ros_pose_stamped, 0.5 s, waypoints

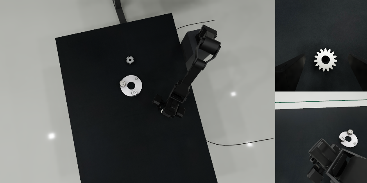R 308 359 53, 30 34 -89, 76 -65 0, 67. Camera 485 378 1185, -4 -15 -99, -97 23 0
pose: {position: {x: 0.3083, y: 0.3587, z: 0.0534}, orientation: {x: -0.884, y: -0.405, z: -0.213, w: 0.096}}
gripper: {position: 0.0672}

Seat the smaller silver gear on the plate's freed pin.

pose: {position: {x: 0.3062, y: 0.3605, z: 0.0250}, orientation: {x: -0.884, y: -0.404, z: -0.213, w: 0.096}}
gripper: {position: 0.0630}
